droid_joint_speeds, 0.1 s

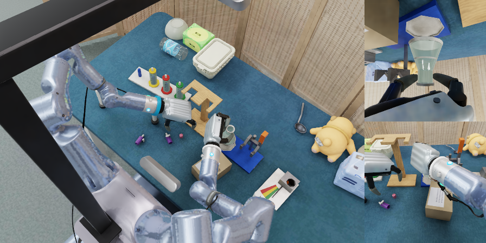R joints 51 -116 20 -77 -61 58 -118, 456 -26 105, 75 -41 -52, 50 87 3, 28, tips 3 74 131, 5 125 138, -7 87 84, -25 86 81, -44 91 80. L joints -41 -78 -11 -97 75 35 33, 356 127 74, -7 -14 -99, 72 -70 5, 78, tips -1 47 137, -1 143 146, 11 83 87, 29 84 82, 48 90 80. Camera -112 -302 1196, 38 34 -86, 67 -74 0

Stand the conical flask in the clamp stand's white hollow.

[0.16, -0.08, -0.20, 0.26, 0.04, 0.08, 0.16, 1.00, 0.000, 0.000, 0.000, 0.000, 0.000, 0.000, 0.000, 0.000, 0.000, 0.000, 0.000, 0.000, 0.000, 0.000, 0.000, -0.10, -0.08, 0.07, 0.09, -0.05, 0.00, 0.23, 0.12, 0.000, 0.000, 0.000, 0.000, 0.000, 0.000, 0.000, 0.000, 0.000, 0.000, 0.000, 0.000, 0.000, 0.000, 0.000]
